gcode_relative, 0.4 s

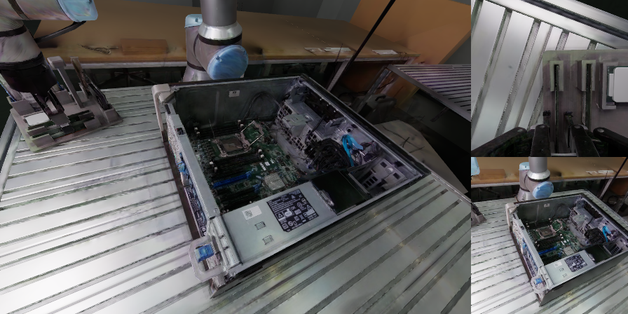R 156 -422 36, 0 1 -100, -93 -36 0, 19. Camera 661 -230 409, -55 38 -74, 42 90 15

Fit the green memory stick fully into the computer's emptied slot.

G91 G1 X-3.1 Y-0.5 Z22.4 A-0.3 B0.1 C0.0 S20.3
